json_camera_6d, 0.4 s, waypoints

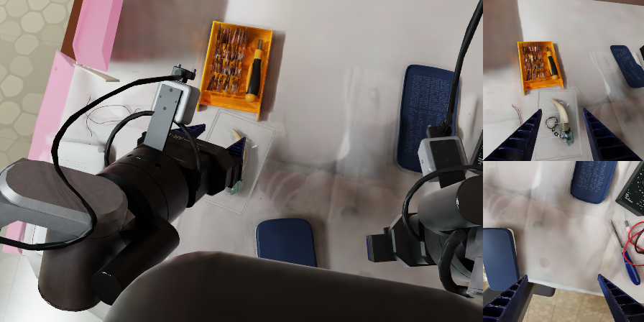R 219 99 725, -1 11 99, 100 -7 2, 98. L -27 -34 783, 44 -42 79, 89 31 -33, 58. Camera 852, 0 -27 -96
{"right": {"position": [0.219, 0.099, 0.725], "rotation": [-0.074, -0.991, 0.108, 0.997, -0.073, 0.018], "gripper": 0.098}, "left": {"position": [-0.027, -0.034, 0.783], "rotation": [0.101, -0.852, -0.513, 0.893, 0.305, -0.332], "gripper": 0.058}}

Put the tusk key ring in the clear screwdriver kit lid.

{"done": true}
